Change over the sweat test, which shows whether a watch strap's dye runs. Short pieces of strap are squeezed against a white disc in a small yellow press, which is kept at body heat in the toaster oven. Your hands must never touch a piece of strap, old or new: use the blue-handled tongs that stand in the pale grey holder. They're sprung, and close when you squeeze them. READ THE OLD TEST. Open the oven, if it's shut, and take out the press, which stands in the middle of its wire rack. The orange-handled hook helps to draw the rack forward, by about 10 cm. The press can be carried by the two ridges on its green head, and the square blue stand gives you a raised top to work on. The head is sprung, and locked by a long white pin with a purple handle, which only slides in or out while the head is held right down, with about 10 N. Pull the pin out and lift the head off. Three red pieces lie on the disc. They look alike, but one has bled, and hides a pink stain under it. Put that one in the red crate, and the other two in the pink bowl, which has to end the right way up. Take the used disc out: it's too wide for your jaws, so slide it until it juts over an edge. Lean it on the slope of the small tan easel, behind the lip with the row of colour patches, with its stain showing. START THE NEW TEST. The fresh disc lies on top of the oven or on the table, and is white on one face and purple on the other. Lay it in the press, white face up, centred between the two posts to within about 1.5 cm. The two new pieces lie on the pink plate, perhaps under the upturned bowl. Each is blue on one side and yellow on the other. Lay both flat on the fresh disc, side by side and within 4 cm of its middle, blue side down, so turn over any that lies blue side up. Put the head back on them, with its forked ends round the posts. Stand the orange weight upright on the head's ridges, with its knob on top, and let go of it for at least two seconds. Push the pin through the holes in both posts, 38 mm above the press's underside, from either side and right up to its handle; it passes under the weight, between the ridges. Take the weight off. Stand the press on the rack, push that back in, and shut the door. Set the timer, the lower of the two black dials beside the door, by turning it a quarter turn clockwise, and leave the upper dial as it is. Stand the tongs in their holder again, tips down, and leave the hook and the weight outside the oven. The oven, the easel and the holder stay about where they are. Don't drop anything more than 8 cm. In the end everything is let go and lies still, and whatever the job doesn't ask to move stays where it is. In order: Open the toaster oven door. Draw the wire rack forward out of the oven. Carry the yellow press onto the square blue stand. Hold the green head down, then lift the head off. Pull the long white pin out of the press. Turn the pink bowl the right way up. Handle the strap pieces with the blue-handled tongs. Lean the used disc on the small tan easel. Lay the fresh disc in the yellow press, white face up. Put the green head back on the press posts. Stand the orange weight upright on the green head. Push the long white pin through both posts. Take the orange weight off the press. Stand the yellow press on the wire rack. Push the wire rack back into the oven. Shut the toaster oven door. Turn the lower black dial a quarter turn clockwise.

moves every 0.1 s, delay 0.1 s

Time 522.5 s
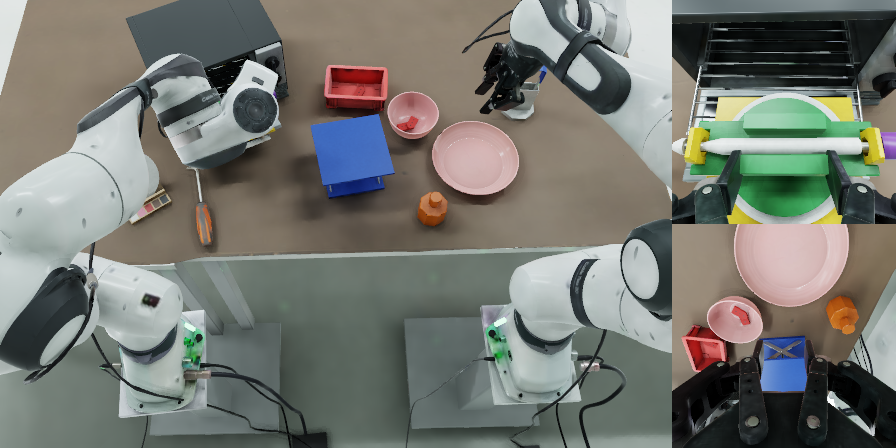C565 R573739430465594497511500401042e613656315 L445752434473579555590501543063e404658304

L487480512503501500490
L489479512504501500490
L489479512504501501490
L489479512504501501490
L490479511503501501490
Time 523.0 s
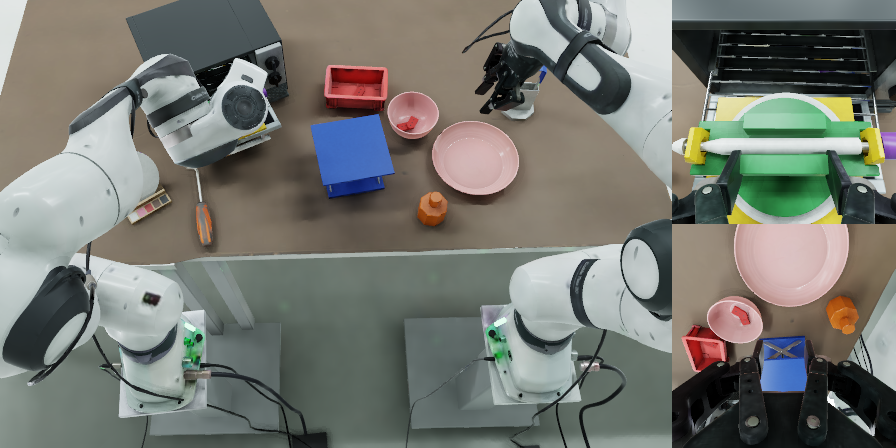C565 R573739430465594497511500401042e613656315 L440753435472579555590501544063e404658304

L493479511503501500490
L495478510503502500490
L497478510504502501490
L498478509504502501490
L498478509504502501490
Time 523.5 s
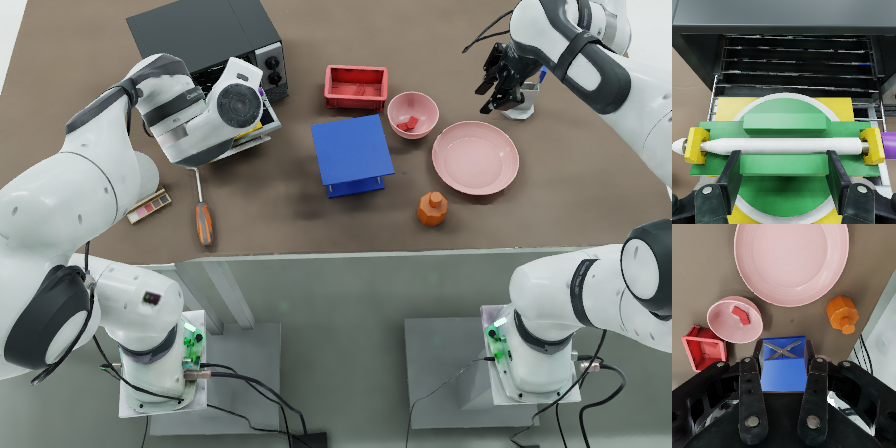C565 R573739430465594497511500401042e613656315 L439753435472579555589501545063e404659303

L499478509504502501490
L499480508503501501490
L499484506
L500491505
L500497503
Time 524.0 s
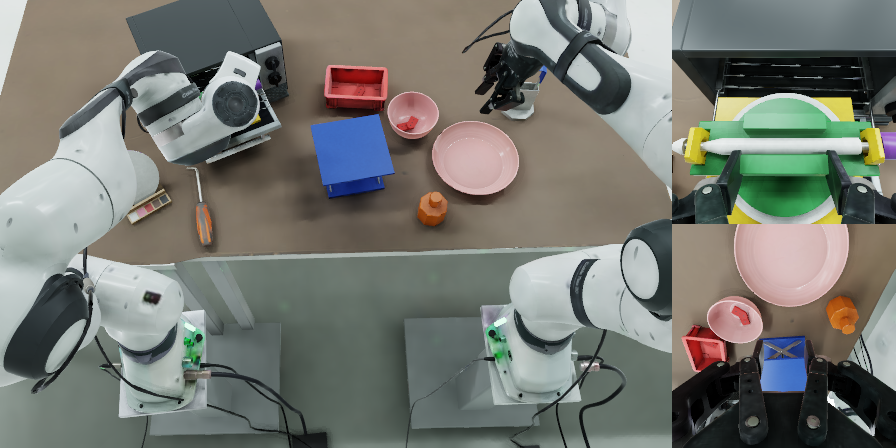C565 R573739430465594497511500401042e613656315 L438747437473576559590499543063e404659301

hold
L500503500
L501504500
L502503500
L503503501
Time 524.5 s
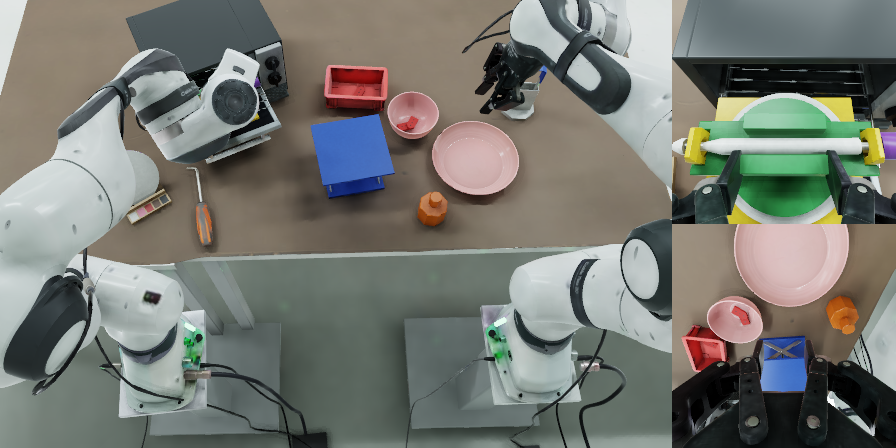C565 R573739430465594497511500401042e613656315 L438747437472576558590500544063e404659301

L503503501
L503503501
L503503500
L502502500
hold
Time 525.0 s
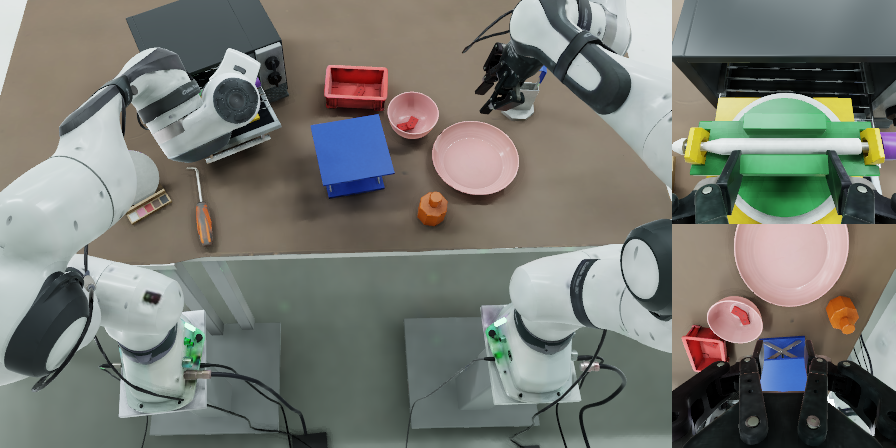C565 R573739430465594497511500401042e613656315 L438748438472577558590501544063e404659302

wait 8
L497502507
L493504515
L490507523
L487509530
L487511533
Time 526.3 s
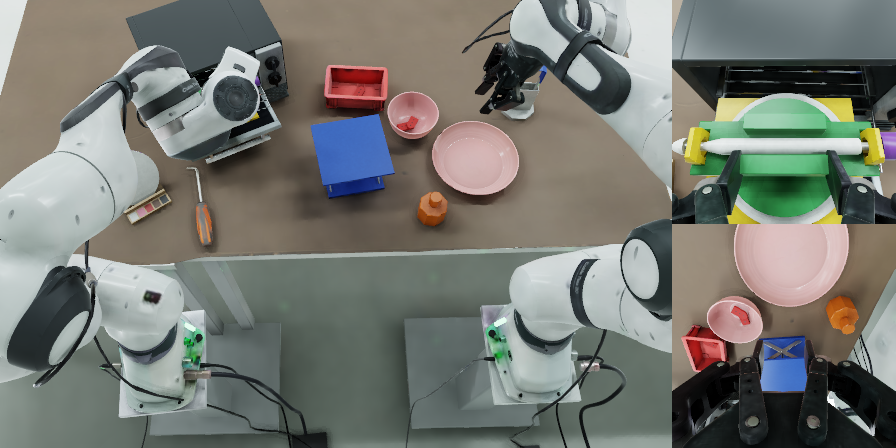C565 R573739430465594497511500401042e613656315 L436748441471576558590501543063e405658305

L488511533
L490510531
L491508529
L491507527
L491506526
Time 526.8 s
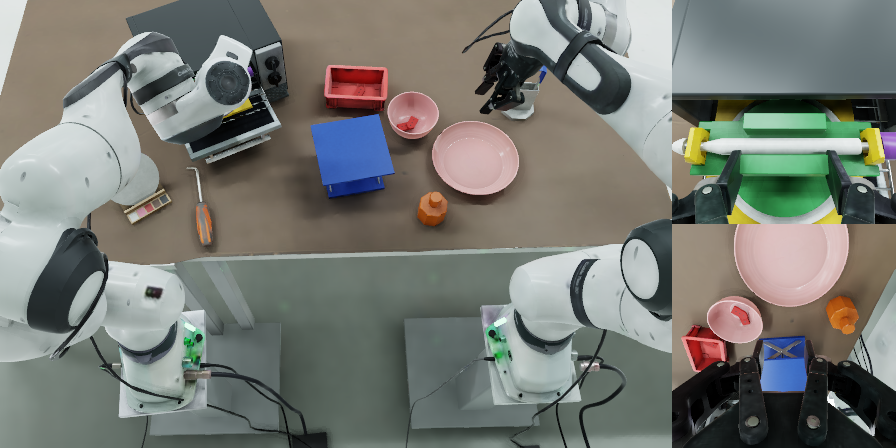C565 R573739430465594497511500401042e613656315 L433751448471577557590502544063e408656312

L491505525
L491505525
L493505520
L496504514
L497502510
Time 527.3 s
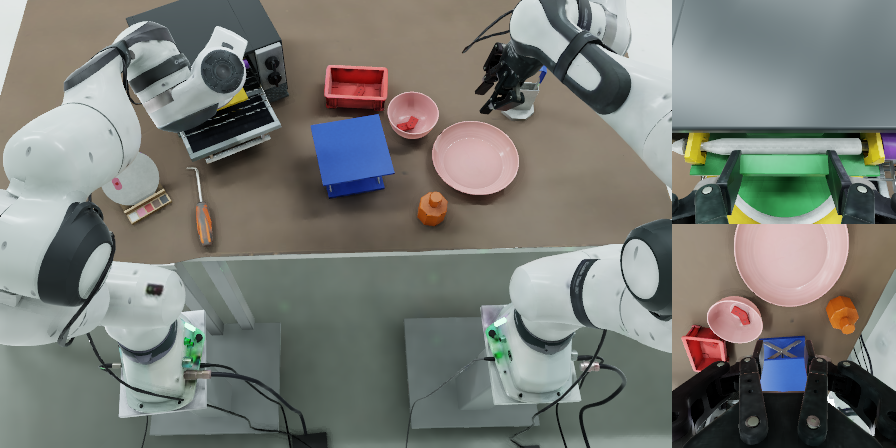C565 R573739430465594497511500401042e613656315 L430752455471577557590502544063e409655318

L498501508
L498501506
L498501506
L498502505
L498505504
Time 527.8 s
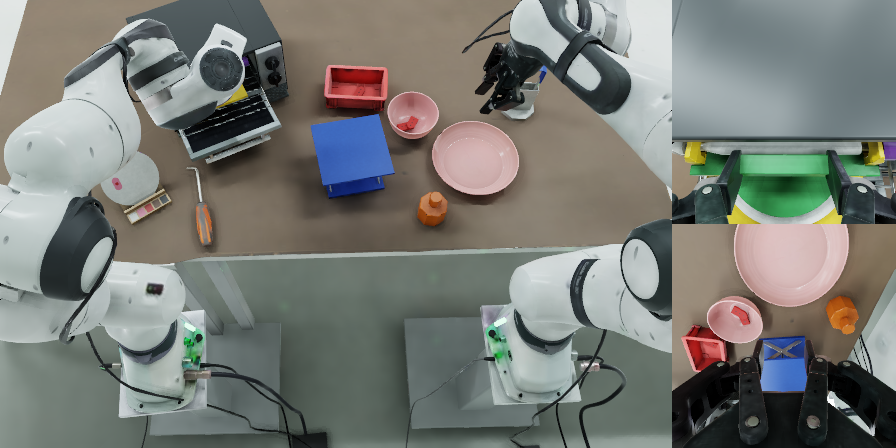C565 R573739430465594497511500401042e613656315 L429752456471577557590501544063e409655320

L499508502
L501509501
L501510499
L502510499
L502509498
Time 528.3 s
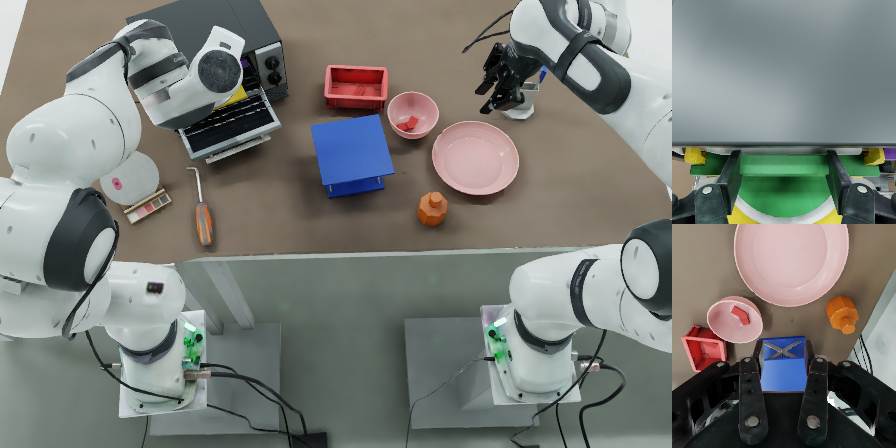C565 R573739430465594497511500401042e613656315 L429755457472577557590500544063e409655322

L502509497
L502509497
L501507497
L501505496
L501504496
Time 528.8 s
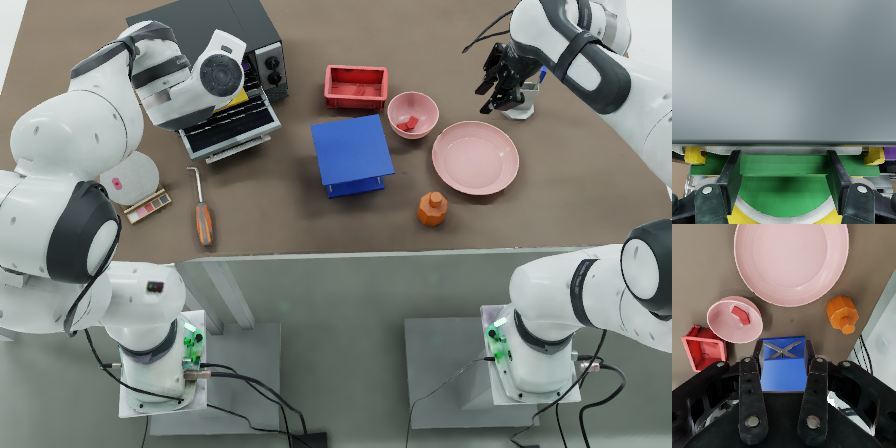C565 R573739430465594497511500401042e613656315 L429757458472577558590500544063e410655324

L501504496
L501504496
L501504496
L501504496
L501504496
L501504496
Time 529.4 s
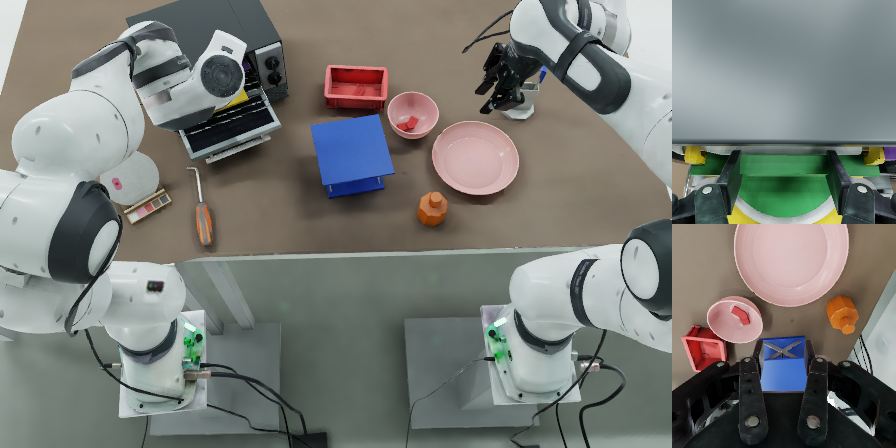C565 R573739430465594497511500401042e613656315 L429757458472576558590500544063e410655324

L500504496
L500503496
L500503496
L500503496
L500503497
L500503497
L500503497
L500503497
L500502497
L500502497
L500502497
L500502497
L499502497
L499502497
L499502498
L499502498
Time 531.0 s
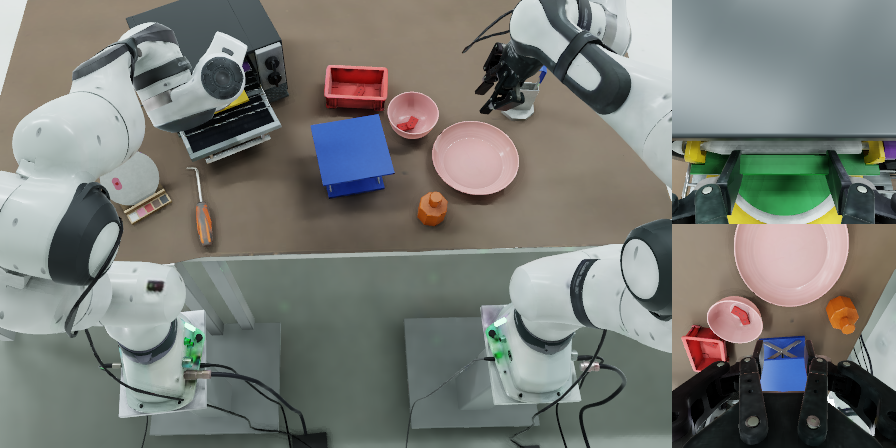C565 R573739430465594497511500401042e613656315 L429758457472577558590500543063e410655324

L499502499
L499502499
L499502499
L499502499
L499502499
L499502499
L499502499
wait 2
L499501500500500500516
L499501500500500500516
L500501500500500500516
L500499501500500500510
L503491507
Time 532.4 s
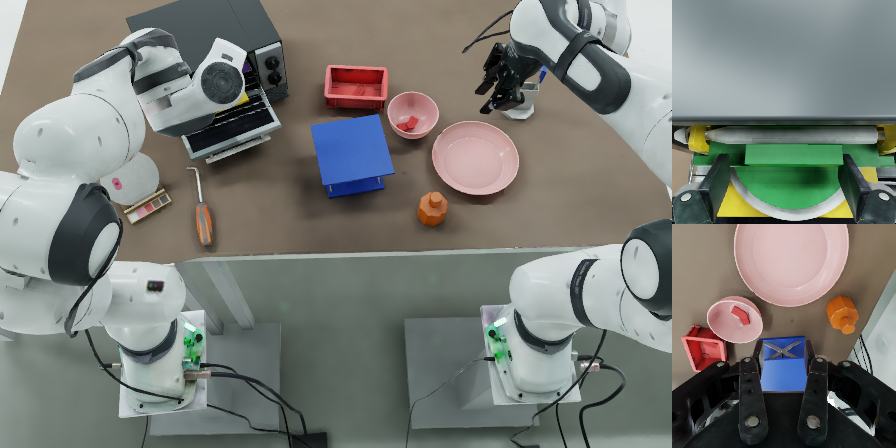C565 R573739430465594497511500401042e613656315 L429761454472578556590502543078e410655323

L503489508
L503490508
L502490508
L502492506
L501496504
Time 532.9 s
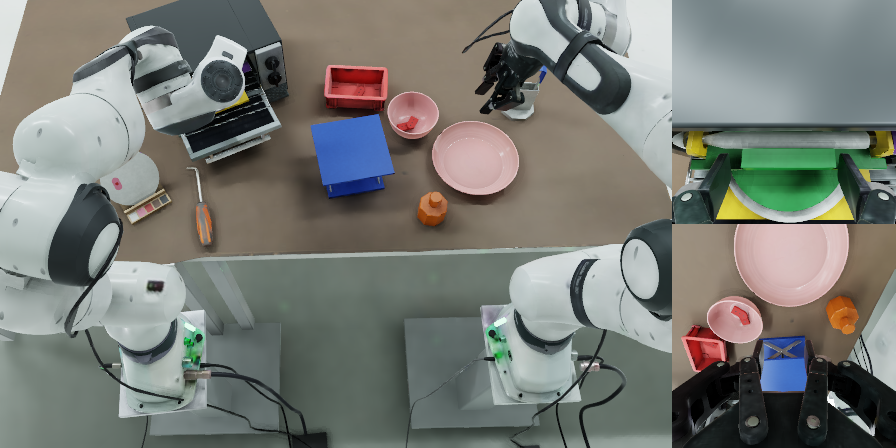C565 R573739430465594497511500401042e613656315 L429758456472577558590500543078e410655323

hold
L502491492
L506481484
L511475474502501501460
L513471466504501503460
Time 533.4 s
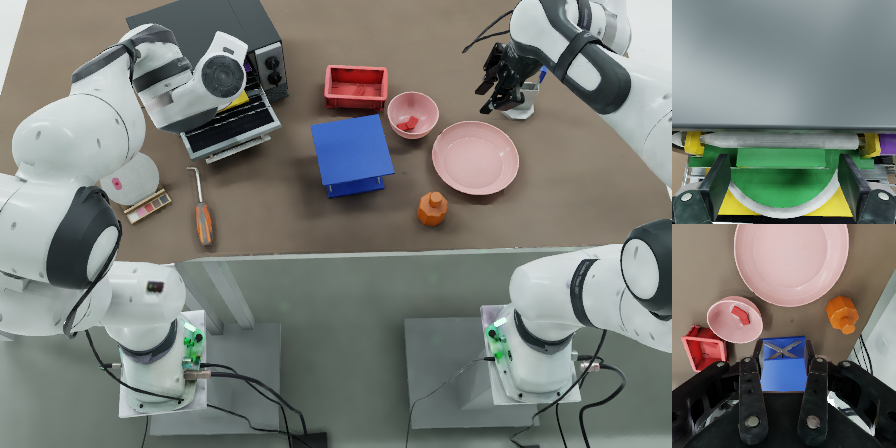C565 R573739430465594497511500401042e613656315 L432756455473578557590499544076e410655320

L514486459509501505460
L514504454513501508469
L512517456514500508484
L509523458516500509494
L507524463517500510500
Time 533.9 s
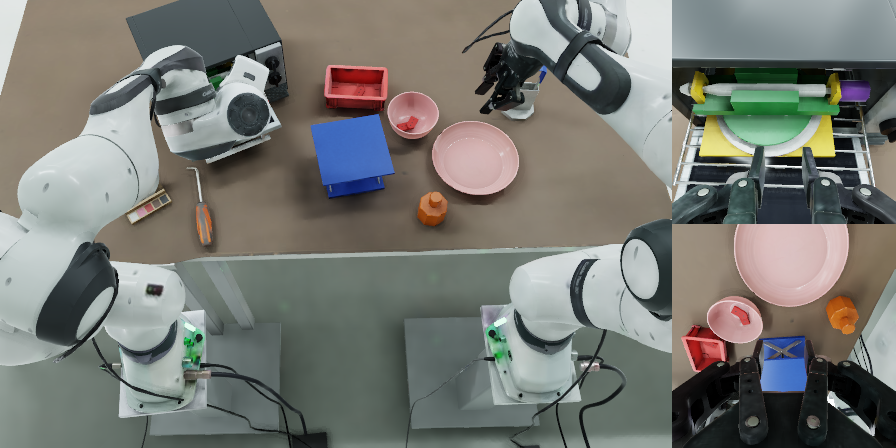C565 R573739430465594497511500401042e613656315 L441755443470570565590499543030e412657309

L505520468517500510500
L502522477516500509500
L499523486516500508500
L491522501511501506500
L487523513506501504500
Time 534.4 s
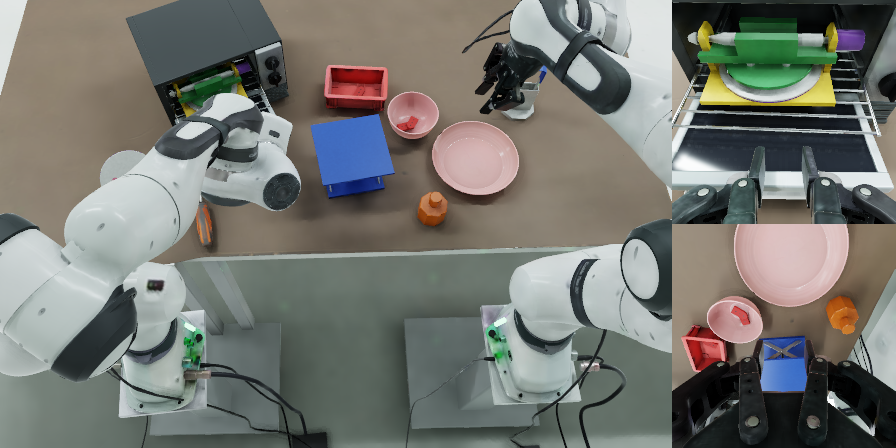C565 R573739430465594497511500401042e613656315 L446764432463552577590499544030e419660304

L488518515e512494528
L492515511
L500511507
L503507505
L502504505
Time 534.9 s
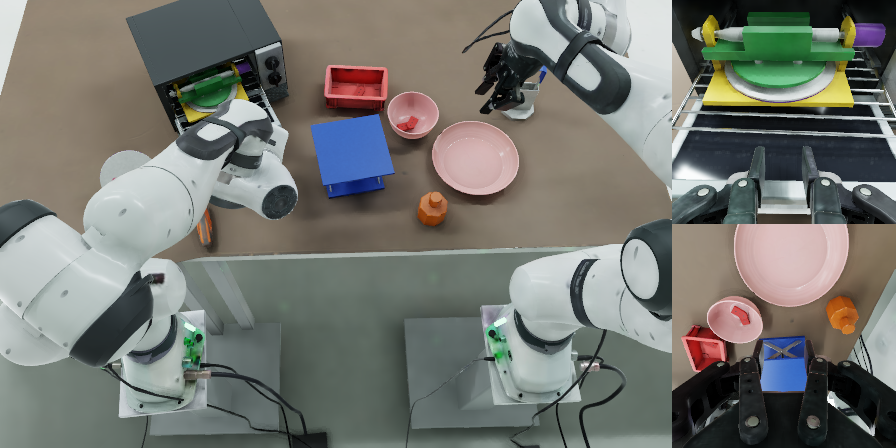C565 R573739430465594497511500401042e613656315 L443768434461550577589500545030e423659308

L501504505
L499504507
L498504509
L497503511
L497502511
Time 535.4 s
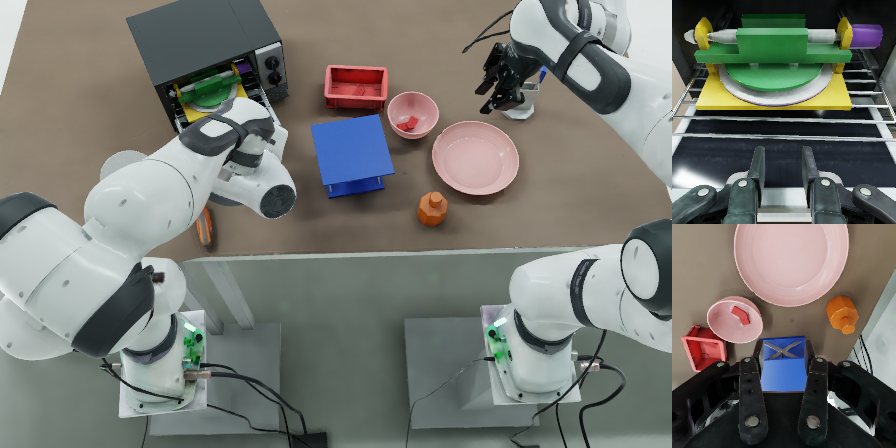C565 R573739430465594497511500401042e613656315 L442768436462550578590500543030e423659310

L497502511
L497502511
L497502511
L497502510
L496503511
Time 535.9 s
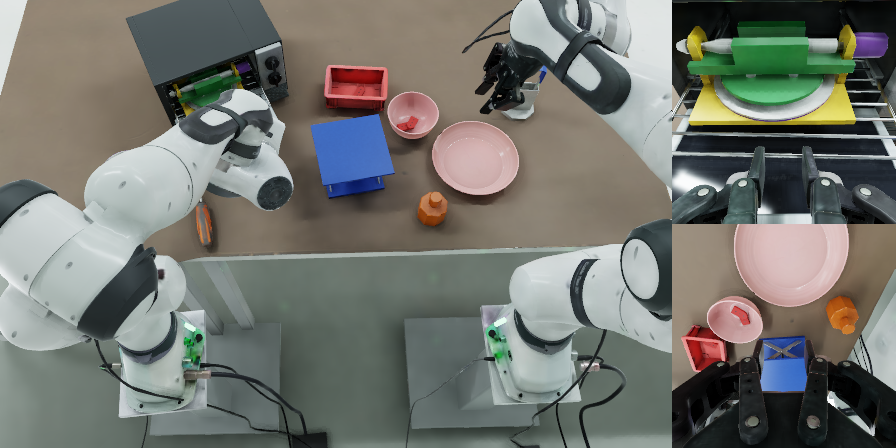C565 R573739430465594497511500401042e613656315 L441768440462549578590500543030e423658314

L494503511
L493504510
L493505510
L493505510
L493505510
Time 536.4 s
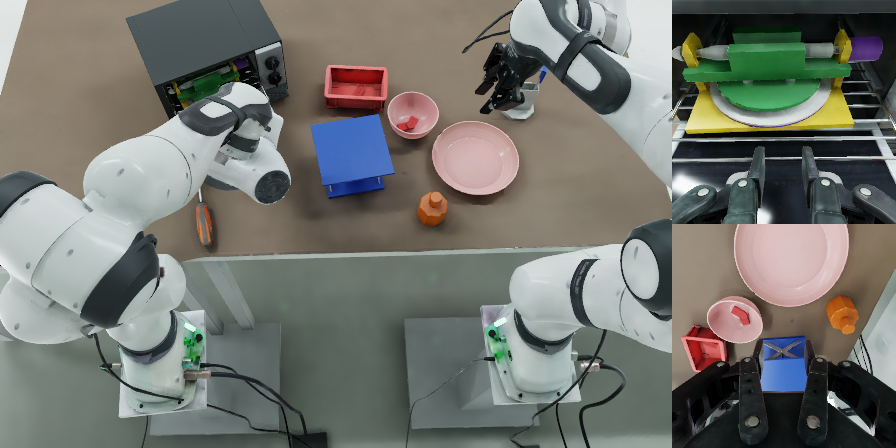C565 R573739430465594497511500401042e613656315 L440768444462549579590500543030e423657317

L494505508
L495505505
L496505502
L497505500
L497505500
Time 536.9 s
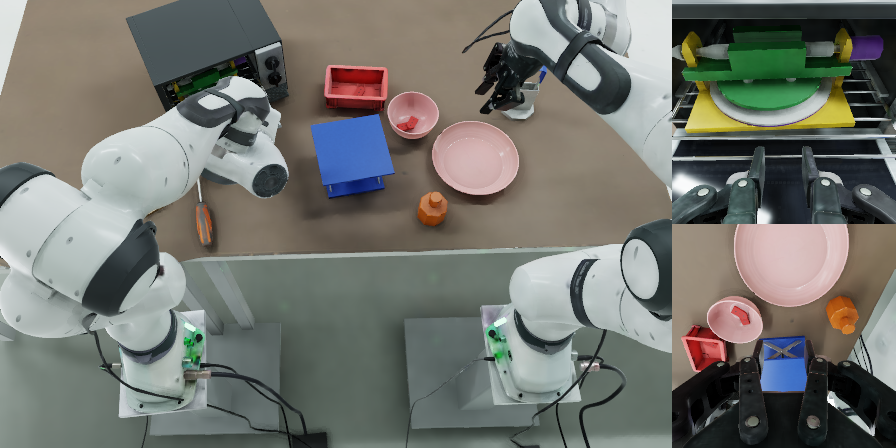C565 R573739430465594497511500401042e613656315 L438768446462549578590500543030e423657320

L498504499
L498504499
L499503499
hold
hold
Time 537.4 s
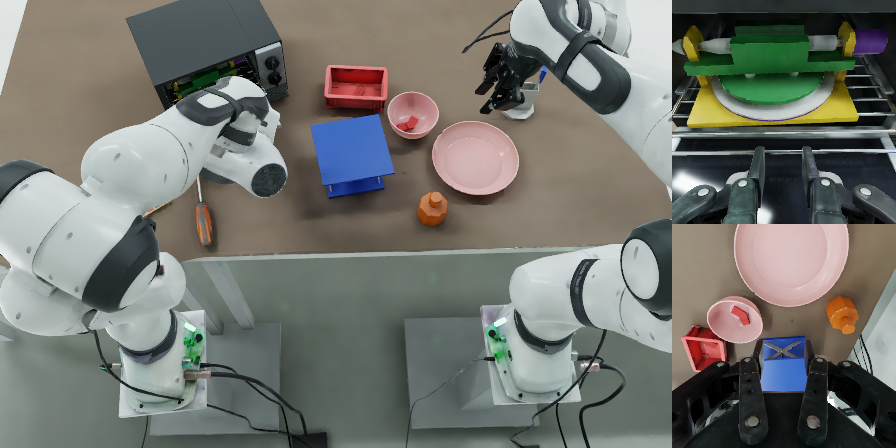C565 R573739430465594497511500401042e613656315 L438769446462550578590500543030e423657321

hold
hold
L497500505
L494500511
L492500517
L491500520
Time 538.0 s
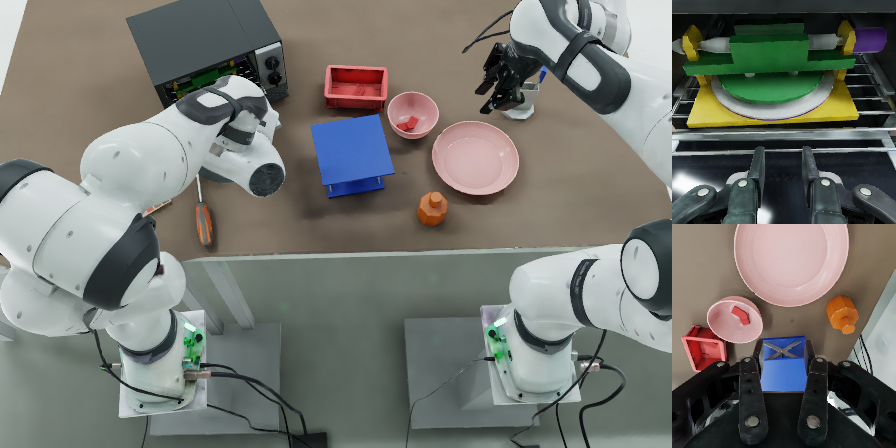C565 R573739430465594497511500401042e613656315 L436769448463549579590501543030e422657323

L492501522
L494501523
L495501523
L495500523
L498500517
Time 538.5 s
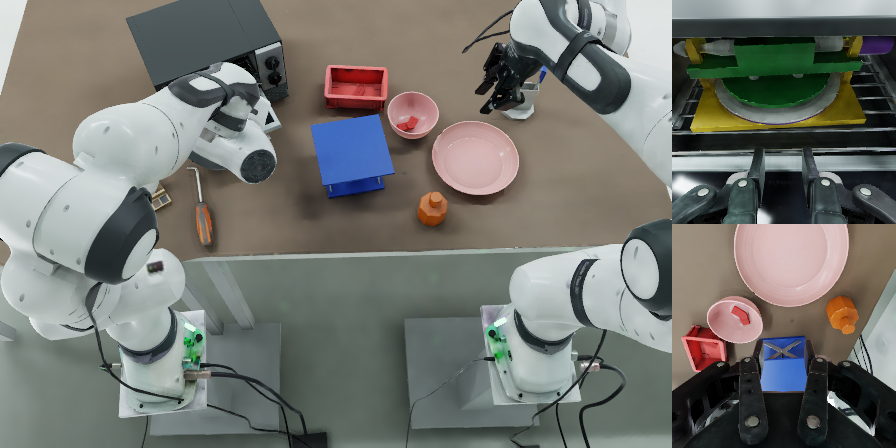C565 R573739430465594497511500401042e613656315 L432769454463550578590501543030e421656328

L499499516
L499499515
L500497515
L501496513
L501494513
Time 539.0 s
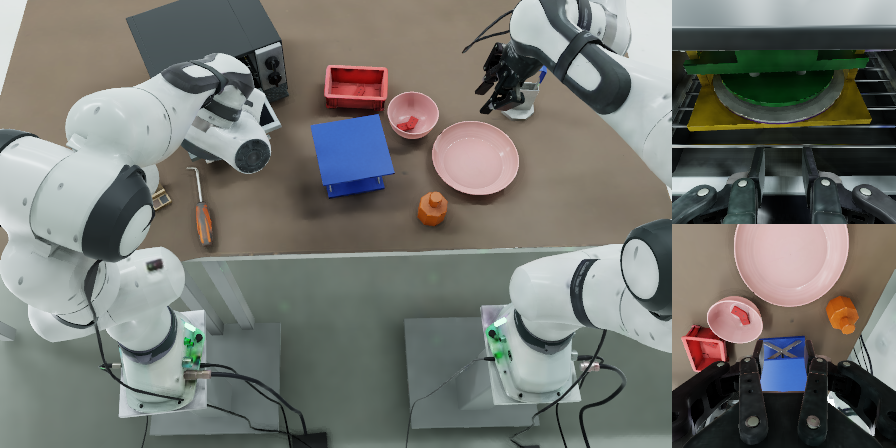C565 R573739430465594497511500401042e613656315 L430770458463552577590500543030e419656334

L501493513
L500492514
L500492515503500501500
L501492514503500501500
L502492511503500501500
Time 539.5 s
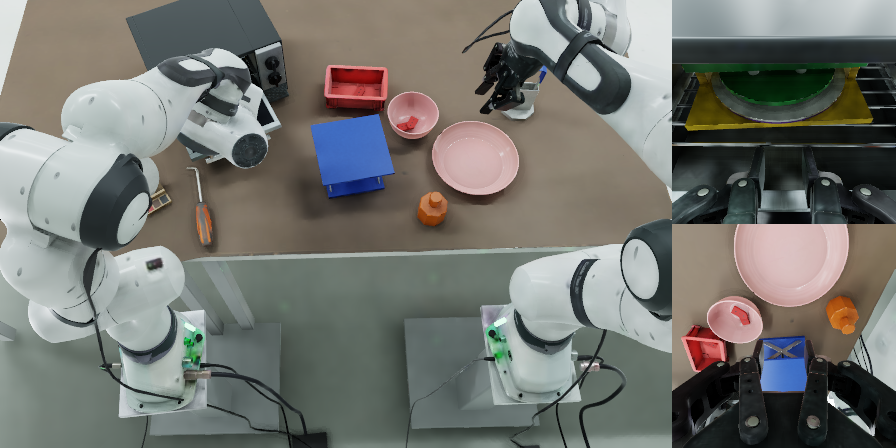C565 R573739430465594497511500401042e613656315 L429771461463552577590500543030e417656337

L503492509503500501500
L504491507503500501500
L504491506503500502500
L504490506503500502500
L505491505503500502500
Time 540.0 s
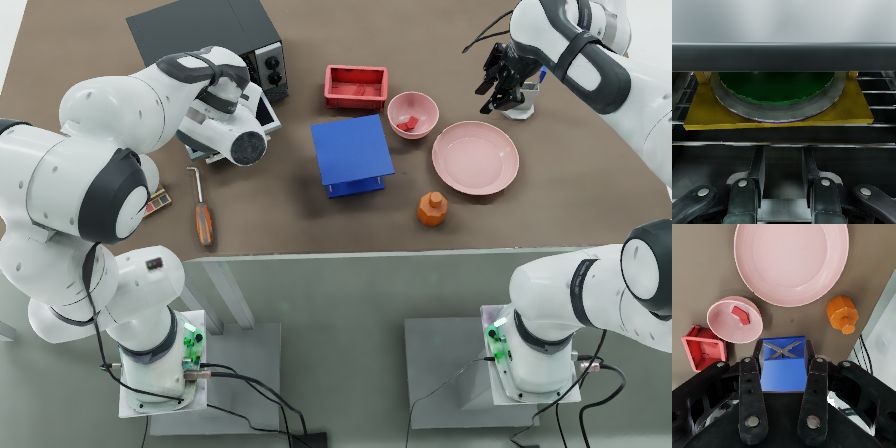C565 R573739430465594497511500401042e613656315 L428771463463552577590500543030e417656338

L505493503
L505496501
L503499499
L502502497
L501503497
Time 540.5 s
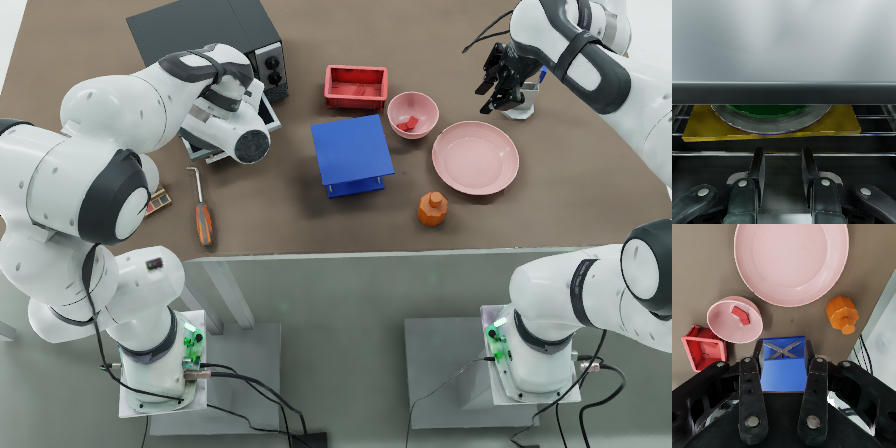C565 R573739430465594497511500401042e613656315 L429768464462549579590500543030e417656338

L500503497
L499503497
L499503497
L499502497
L499502498
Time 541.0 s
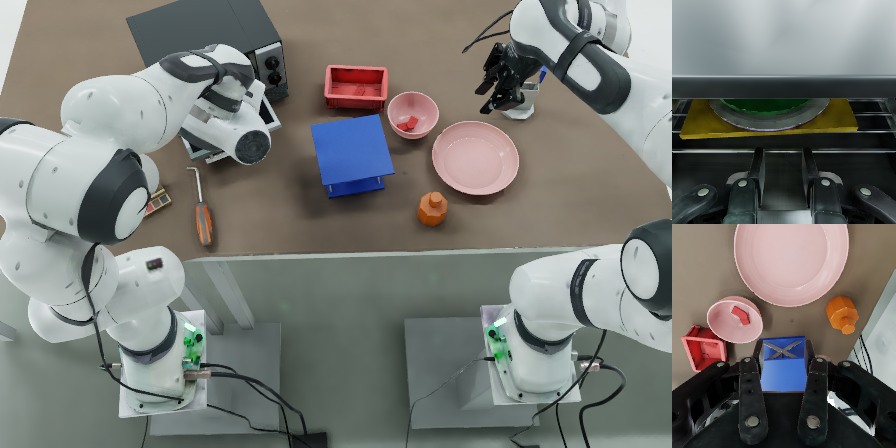C565 R573739430465594497511500401042e613656315 L430769464463549578590500543030e417656339

L499501498
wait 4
L503493490
L508487480
L512479470
L513470464
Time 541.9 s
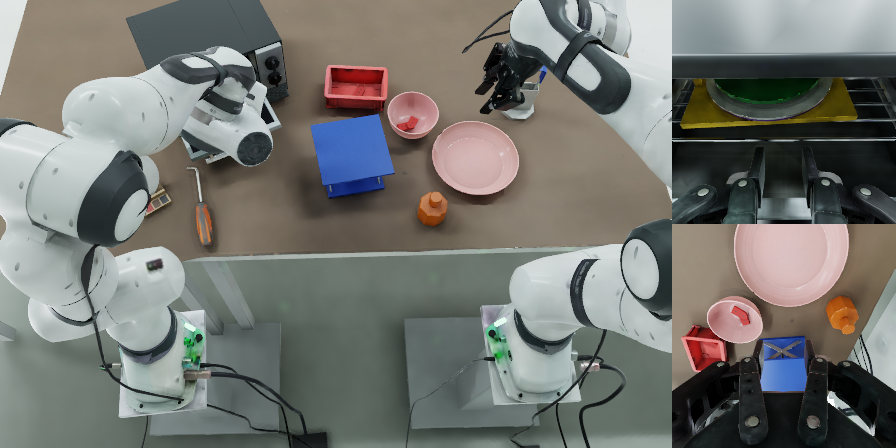C565 R573739430465594497511500401042e613656315 L432770461462552577590501543030e418656334

L513455457500500499500
L513445452500500499500
L512451450500500498500
L513462449501501498500
L512478450501501497500
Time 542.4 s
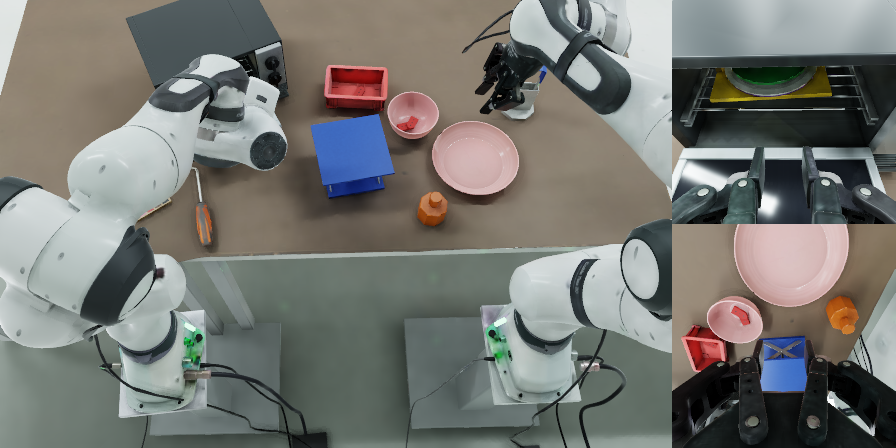C565 R573739430465594497511500401042e613656315 L440757446462556574590502544030e421658313

L511498453499501497500
L508511457498500497500
L507519462498499498500
L506527468497499498500
L506531473498499497500
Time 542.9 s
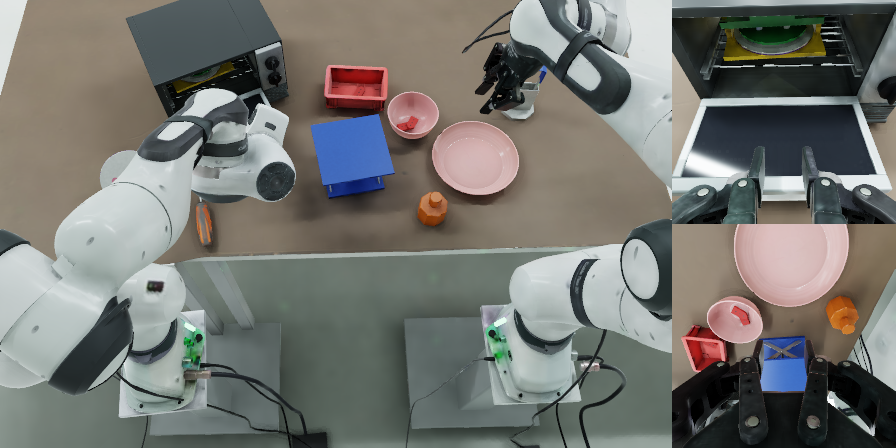C565 R573739430465594497511500401042e613656315 L446762430465559573591502542030e417661299

L506533478498498497500
L505527484498498496500
L506526490498498496500
L505524494498498496500
L505524497498499496500
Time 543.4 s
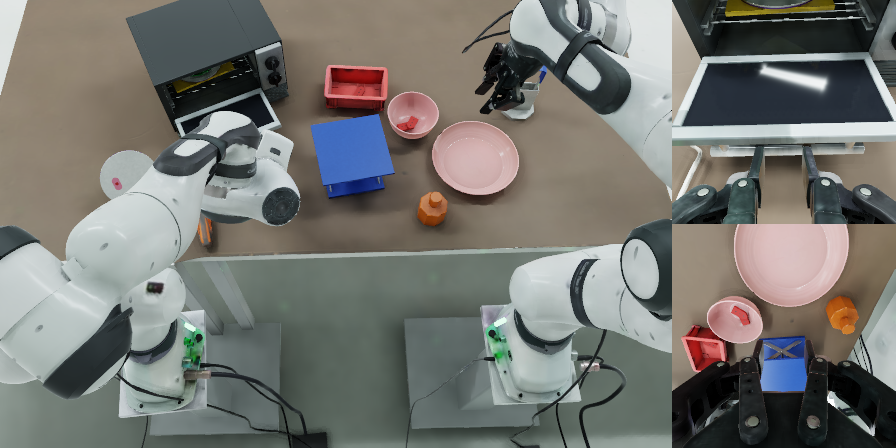C565 R573739430465594497511500401042e613656315 L447772423465561571590502543030e418661300

L504522499498499496500
L504519501499500497500
L504516502499500497500
L505513502499500497500e504495519
L506512503499500496500e503495518
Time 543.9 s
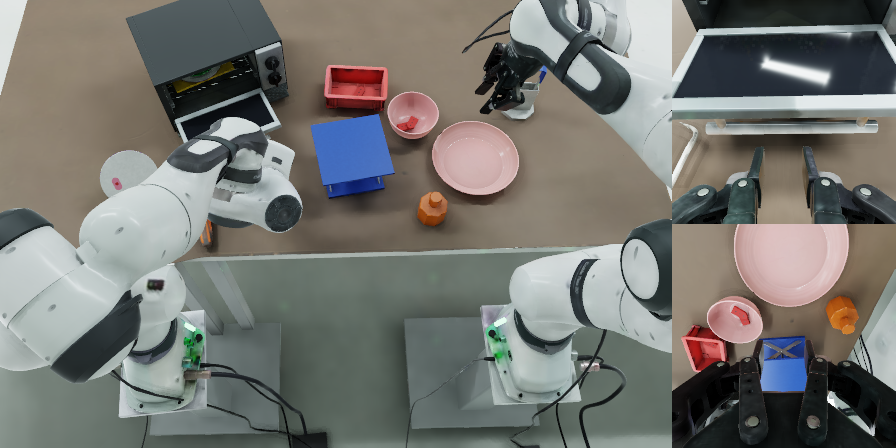C565 R573739430465594497511500401042e613656315 L447778421464563569590503543030e420660304

L507511503499500496500
L506510504499500496500
L506507505500500497500
L506504506500500497500
L507501506501500497500
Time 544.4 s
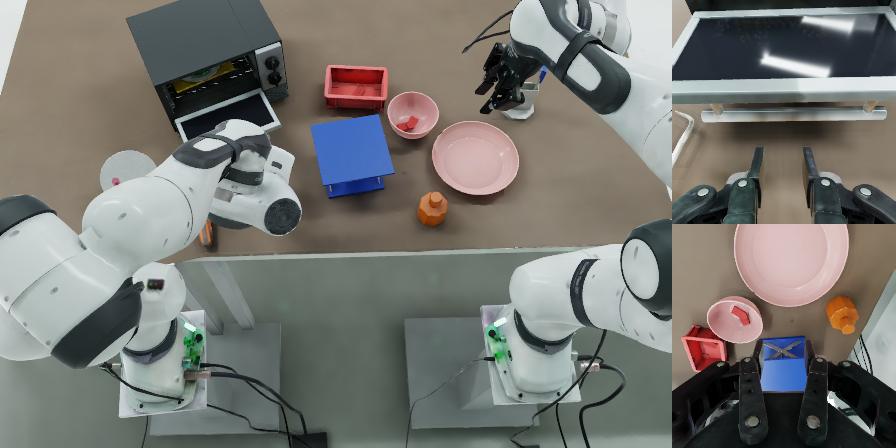C565 R573739430465594497511500401042e613656315 L447782420465564568590503543030e421659308

L507500507501500497500
L507499507501500497500
L506499507501500497500
L506500505
L504501503
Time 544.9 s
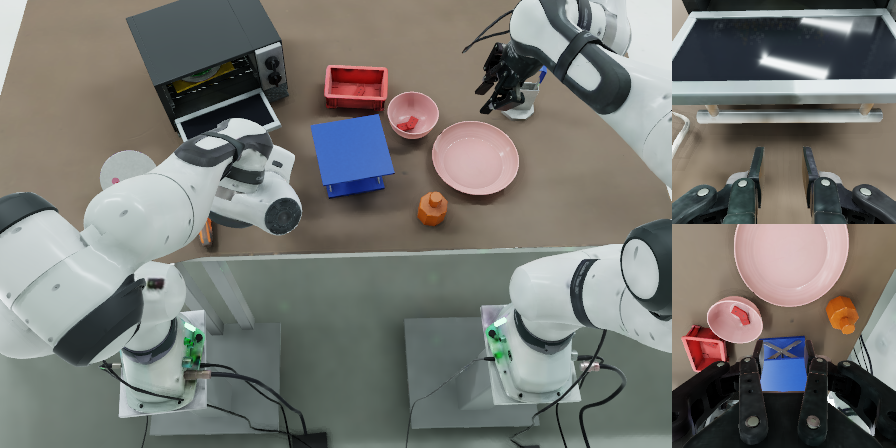C565 R573739430465594497511500401042e613656315 L448781421466564569590501544030e421659309

L502502501
hold
hold
hold
hold
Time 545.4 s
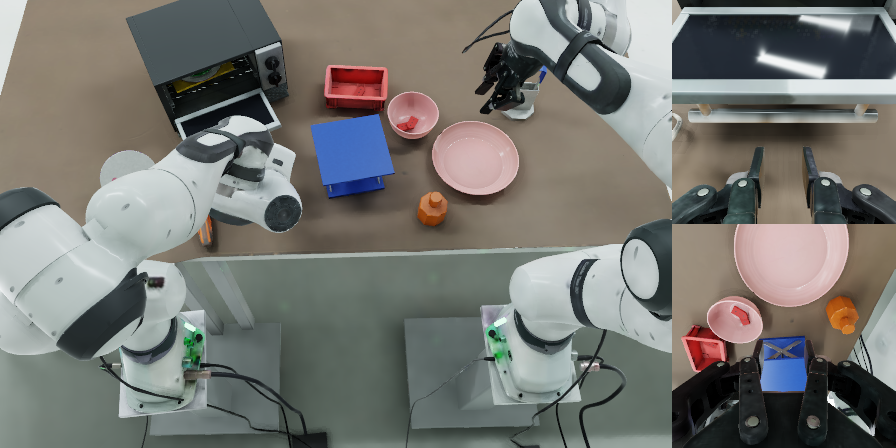C565 R573739430465594497511500401042e613656315 L449782422467564569590500544030e422658310

hold
L498503505
L495508511
L493513515
L493517517
L494519517
L495520517
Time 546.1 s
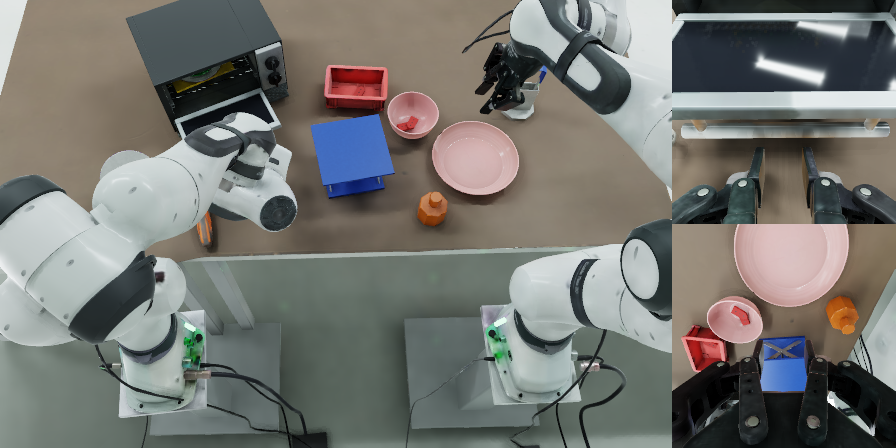C565 R573739430465594497511500401042e613656315 L446784426467563571590500543030e423658315

L497515512
L499510507
L500496505
L499484505500499501500
L498474504500500501500
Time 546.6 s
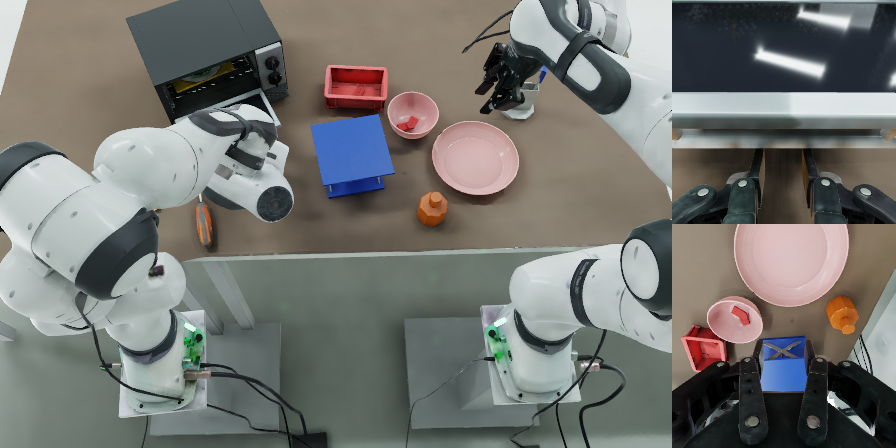C565 R573739430465594497511500401042e613656315 L445789429468565568590499543030e423657325

L496468502499500501500
L496463502
L494458502501500501500
L492455505
L490454506502500502500
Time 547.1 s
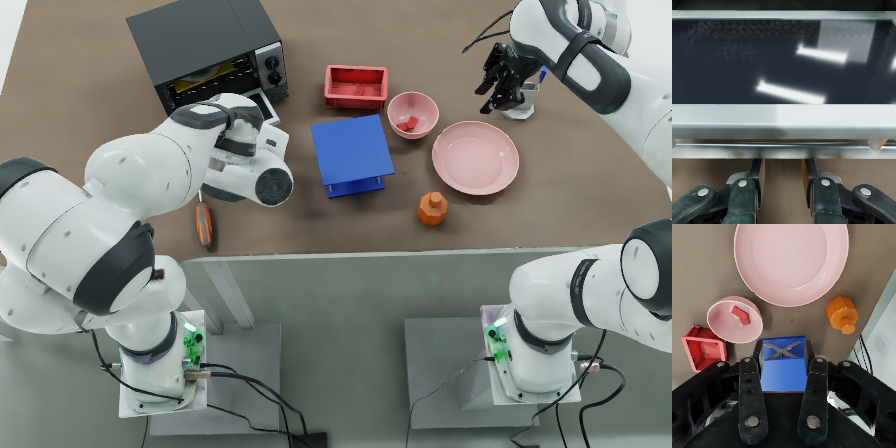C565 R573739430465594497511500401042e613656315 L446782431469570565590500543030e421657319

L488455508
L488457508501500501500
L487460508
L488463509500500500500
L488465510499500500500
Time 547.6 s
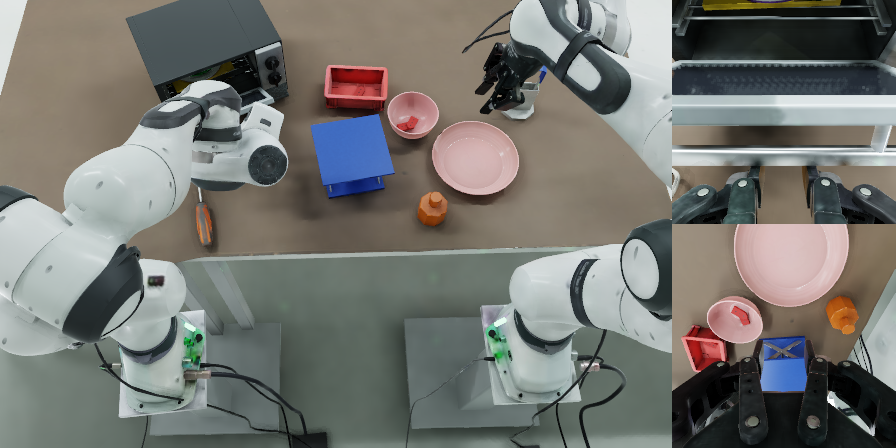C565 R573739430465594497511500401042e613656315 L444771435469570565590500543030e418657312

L489466511
L490468513498500499500
L490470514
L490473515498500499500
L490475515
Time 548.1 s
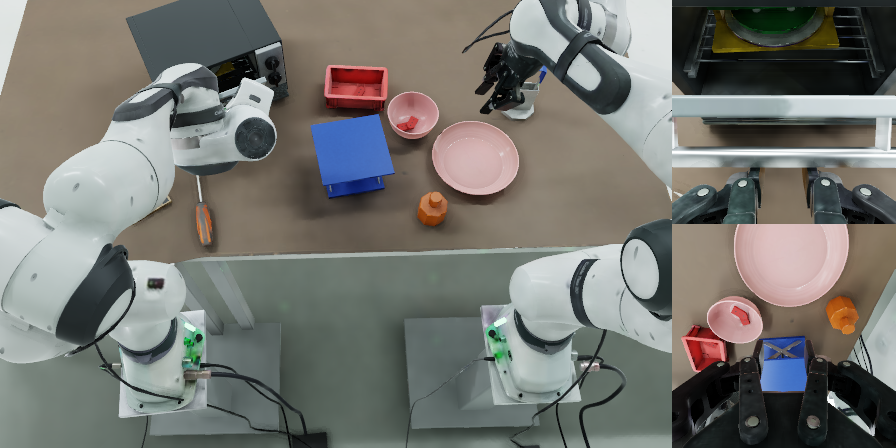C565 R573739430465594497511500401042e613656315 L440762441470571563590500543030e416657310

L491478515497500499500
L492482514497500499500
L494486511496500499500
L496491509496500499500
L498494508496500500500
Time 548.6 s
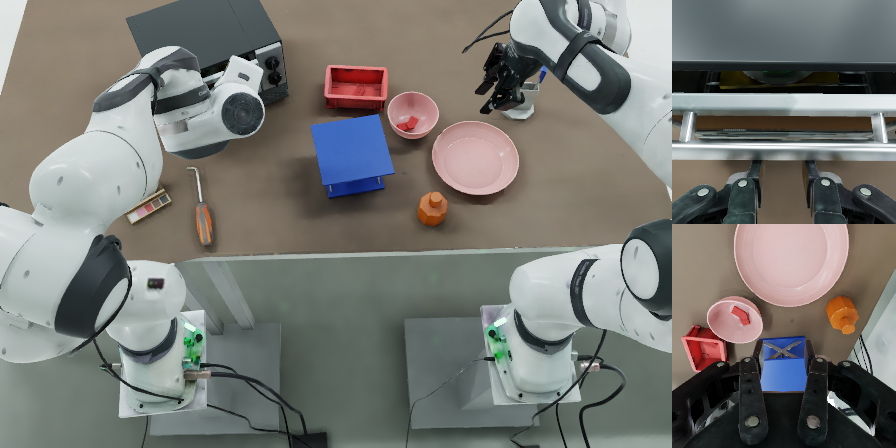C565 R573739430465594497511500401042e613656315 L436756447470571563590499544030e414657311

L500497504496500500500
L499498505496500500500
L498497505496500500500
L498497504496500500500
L497497505496500499500
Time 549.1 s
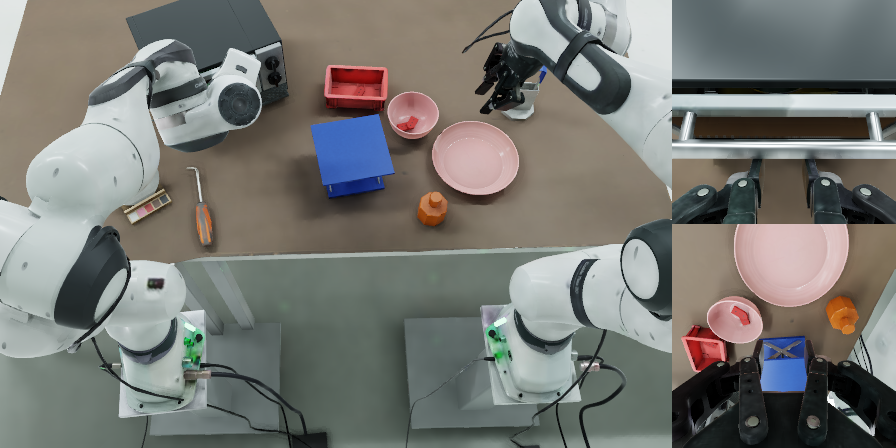C565 R573739430465594497511500401042e613656315 L436755449470572563590499543030e414656313

L497497506496500499500
L497497505496500499500
L498498503497500500500
L499497503
L499496502
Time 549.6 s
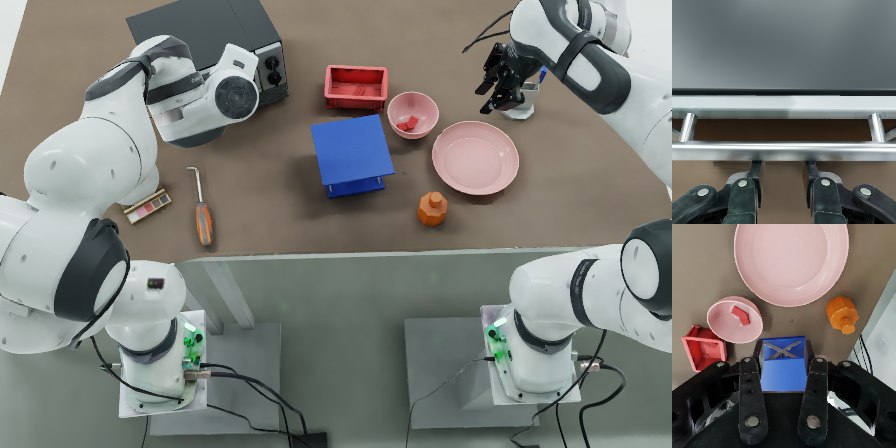C565 R573739430465594497511500401042e613656315 L435755451471573561590500543030e413656315

L499496502
L499496502
L499496502
L499496502
L499496502
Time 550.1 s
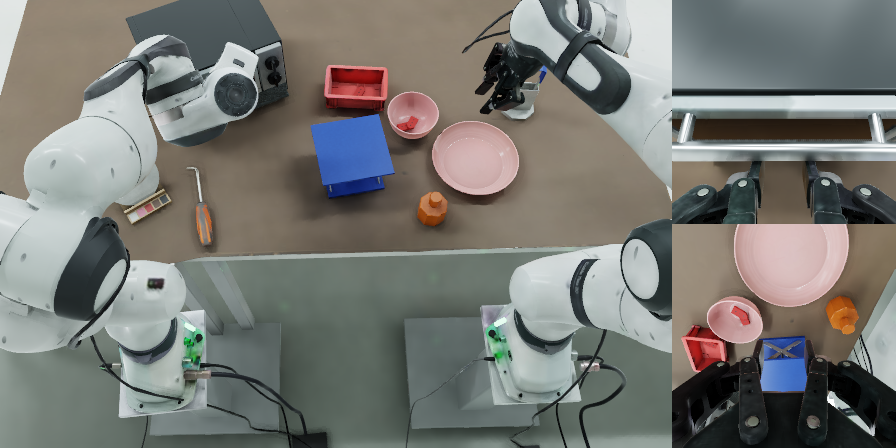C565 R573739430465594497511500401042e613656315 L435755451471574560590500543030e413656315

L499496502
L499495502
L499495502
L499495502
L499495502
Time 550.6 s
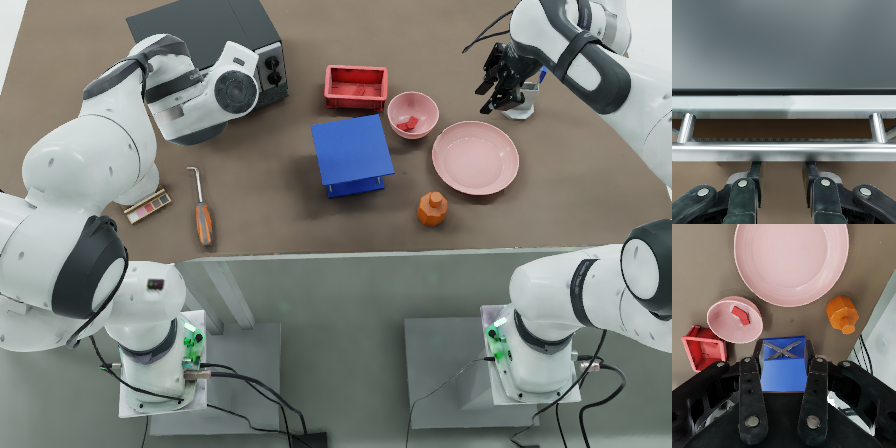C565 R573739430465594497511500401042e613656315 L435755451471575560590501543030e413656315

L499495502
L499495502
L503488494
L506481486
L510474479
L511468472
L507474475497518514492
L502483480491535528492
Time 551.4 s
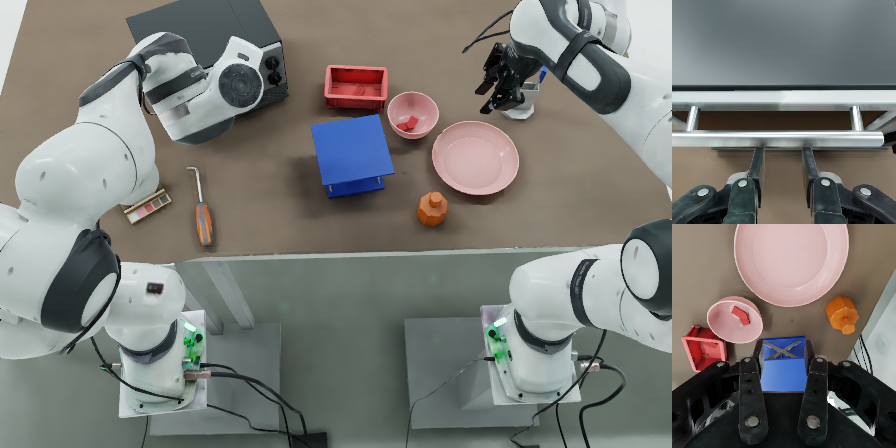C565 R573739430465594497511500401042e613656315 L438749448471575559591503542030e411657312

L499500482484547538493
L500513484480552542500
L501518486479554545500
L502519487479555546500
L503520487479556547500
